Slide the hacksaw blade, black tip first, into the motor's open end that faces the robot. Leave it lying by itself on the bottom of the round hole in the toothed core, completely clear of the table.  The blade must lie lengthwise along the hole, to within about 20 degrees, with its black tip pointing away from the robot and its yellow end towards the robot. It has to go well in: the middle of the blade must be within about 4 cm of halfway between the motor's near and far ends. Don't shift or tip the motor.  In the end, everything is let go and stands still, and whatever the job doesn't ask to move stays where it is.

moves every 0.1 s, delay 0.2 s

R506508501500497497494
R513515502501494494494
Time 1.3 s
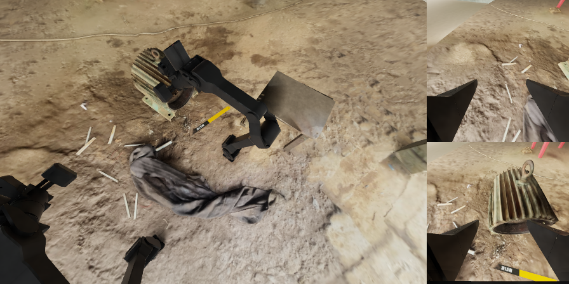C568 R456623364440564547563502578087 L373621262440564548564502577087

R521525503501489491495
R526530504500487489500
R532535504500485487493
R535536505500483486500
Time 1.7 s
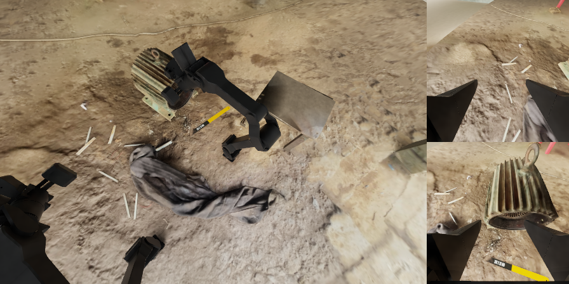C568 R464632365441570540552496585073 L373621263440564548564502577086

R536537505499483486492
R535535505498483487500
R535534505498484488492
R535533505498483489500
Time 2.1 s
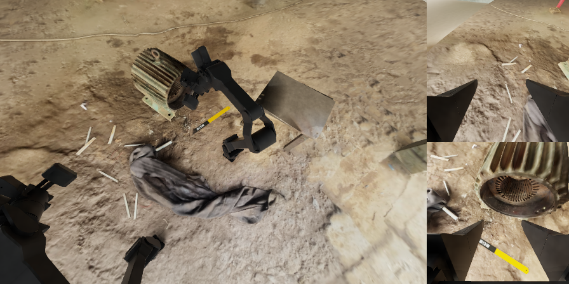C568 R480648367448582523527490596062 L373621263440564548564502577086

R534533506497483490492
R534531506497483491500
R533530506497482492492
R532529507496481493500
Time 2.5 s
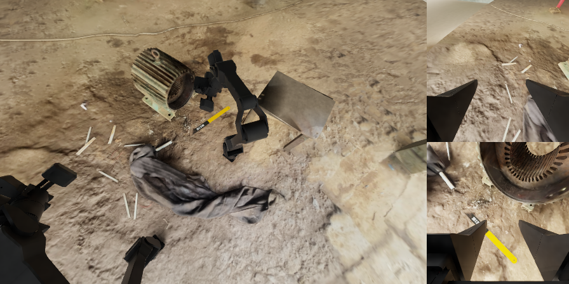C568 R492659369454588510505491599051 L373621263440564548564502577086

R531529508496480496492
R530528508496479497500
R530528508497478499492
R530528508496477500500
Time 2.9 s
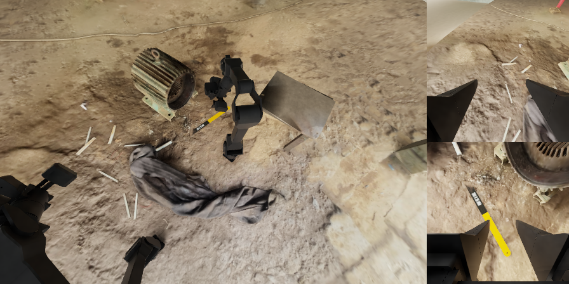C568 R505670372458590493477497597041 L373621263440564548564502577086

R527526508496479501500
R524524508497480502500
R519519506497484502500
R517516505497486502500
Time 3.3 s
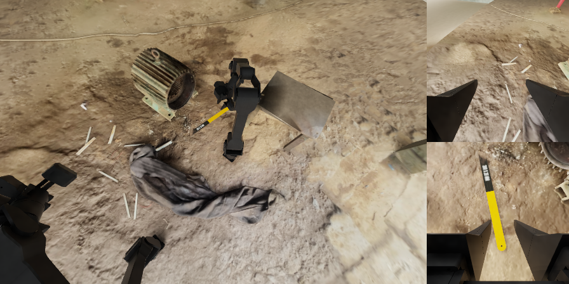C568 R515681375460589477450501587038 L373621263440564548564502577086

R512511504498491501500
R508508503499493501500
R504503502500497500500
hold
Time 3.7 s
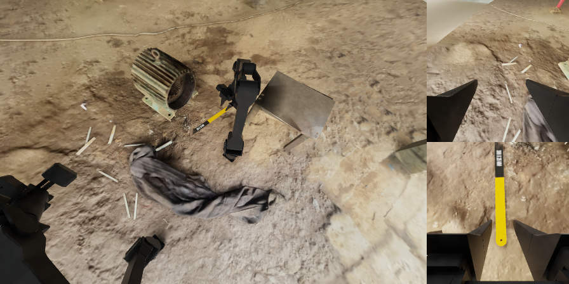C568 R521686377462587468437501578038 L373621263440564548564502577086

hold
hold
hold
R501505499
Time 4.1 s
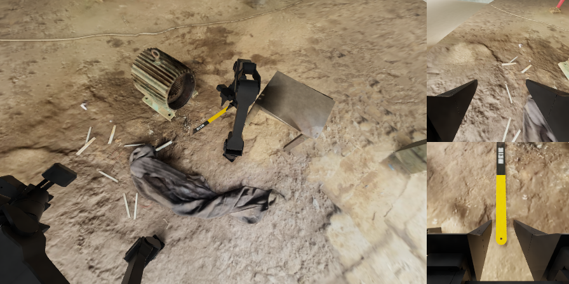C568 R521686377462587468437501578038 L373621263440564548564502577086

R501510500
R501512499
R501512500
R501509499499500500495
R500506499499500500495
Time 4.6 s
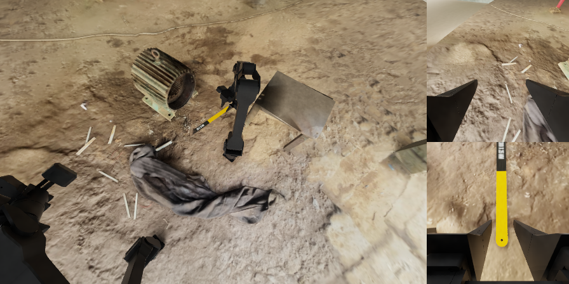C568 R521690376463587468437501578038 L373621263440564548564502577086

R500503500
R500502500
hold
hold
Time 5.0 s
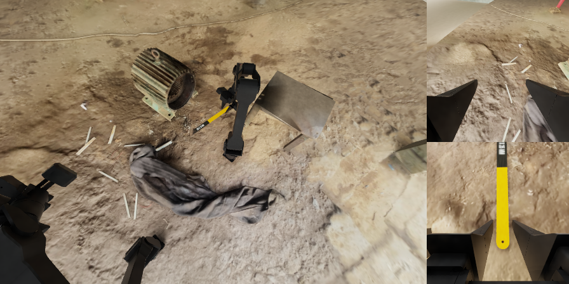C568 R521691376463587468437502578034 L373621263440564548564502577086

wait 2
R500501500500500500467
R500501499500500500467
R501501498499500500480
R500500499500500500482
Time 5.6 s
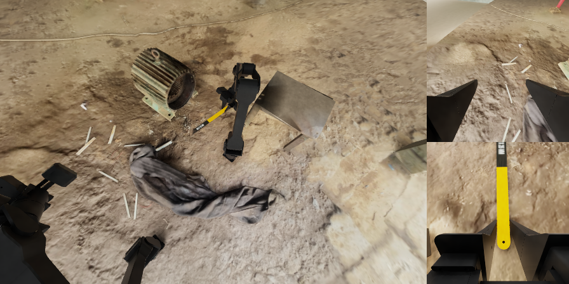C568 R521691376462587468437501578019 L373621263440564548564502577086

R500500500500500500482
R500501499499500500482
hold
hold
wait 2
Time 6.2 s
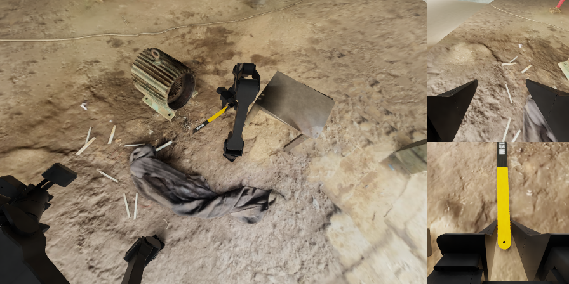C568 R521691376462587468437501578018 L373621263440564548564502577086

R500496499500503500490
R501493498501505499490
R501485498502510499490
R501479497502514498490
R501472496501519498490
R500468494501521498490
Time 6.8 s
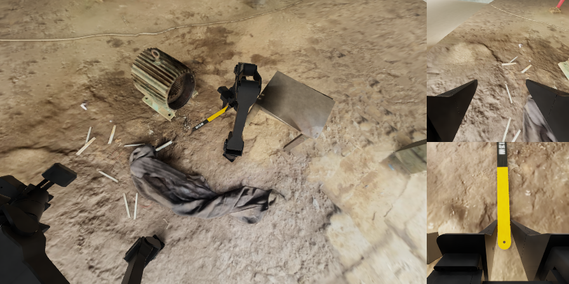C568 R522687375461588474447502585018 L373621263440564548564502577086

R499466494501523498490
R497467493501523499490
R494469493500523499490
R492471493499523500490
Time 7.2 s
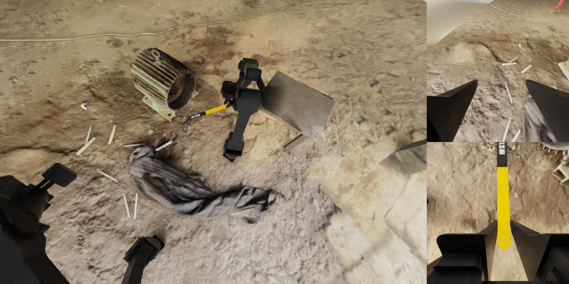C568 R521674373458590487475502597018 L373621263440564548564502577086

R489473494498523500490
R486475494498523500490
R481479494497523500490
R477483494497523501490
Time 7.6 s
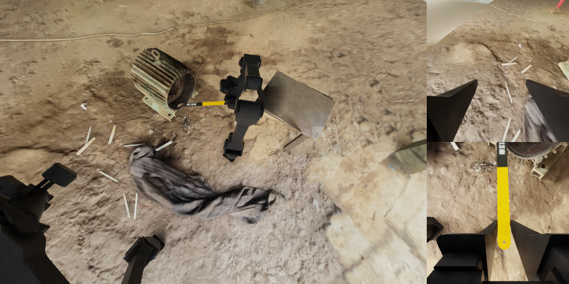C568 R517663371458591498507505600018 L373621263440564548564502577086

R472489495497521502490
R469493497497519503490
R465498498498517504490
R463501499500516504490
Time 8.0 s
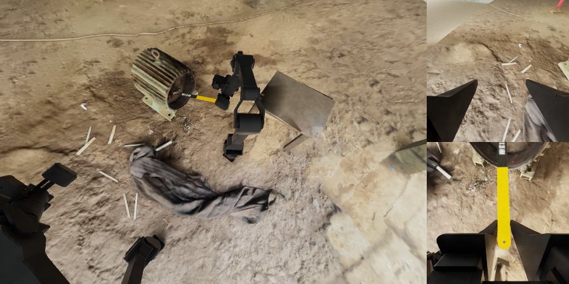C568 R505658369458590507538511592018 L373621263440564548564502577086

R459507500502514504490
R457510502503513504490
R459511504505510503490
R463512505507508503490
